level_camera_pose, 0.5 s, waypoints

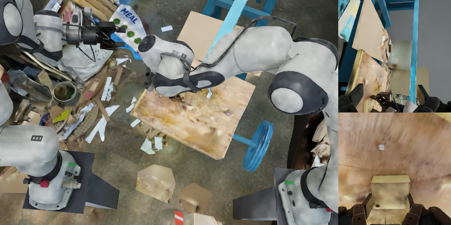R 52 1035 519, 34 94 -2, 5 0 100, 59. L -175 899 704, 98 18 6, 18 -98 2, 88. Camera 1057, 0 92 38, 100 -1 0
R513759380534594498505500600059 L456725426598518506518402502088

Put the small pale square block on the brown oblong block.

R509749380535594498506500600019 L456725426598517506517402502088
